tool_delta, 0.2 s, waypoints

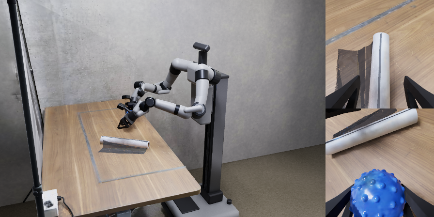R -217 743 1900, -17 62 -77, -86 29 42, 55. L -255 735 1707, -73 66 17, 22 0 97, 55. Base. Camera 865, 0 34 94, 100 0 0

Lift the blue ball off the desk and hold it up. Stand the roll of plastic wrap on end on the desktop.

R500500500500500500493 L498498503501495500535 B500500500
